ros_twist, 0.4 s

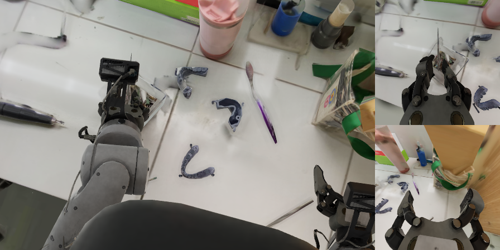R 353 -241 172, 95 14 -29, 15 -99 0, 121. L 383 205 82, 64 24 -73, 22 -97 -13, 17. Camera 187 16 1004, 18 6 -98, 29 -96 0

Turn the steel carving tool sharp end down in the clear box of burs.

right_twist: {linear: {x: 0.000, y: 0.000, z: 0.000}, angular: {x: 0.00, y: 0.00, z: 0.00}}
right_gripper: {position: 0.121}
left_twist: {linear: {x: -0.004, y: -0.002, z: -0.024}, angular: {x: 0.00, y: 0.02, z: 0.04}}
left_gripper: {position: 0.016}
